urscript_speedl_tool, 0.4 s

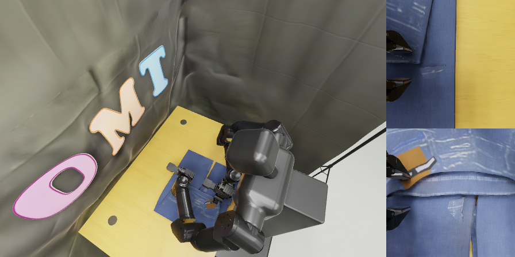R 152 1265 318, -16 99 1, 48 7 88, 43. L -74 1267 443, -16 98 15, 47 -5 88, 39. Camera 1309, 0 82 57, 100 0 0

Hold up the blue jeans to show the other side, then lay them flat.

speedl(in_tool([-0.004, 0.001, 0.024, 0.00, 0.00, 0.00]), a=5) # right
rq_move(150) # right
speedl(in_tool([-0.007, -0.002, 0.025, 0.00, 0.00, 0.00]), a=5) # left
rq_move(159) # left
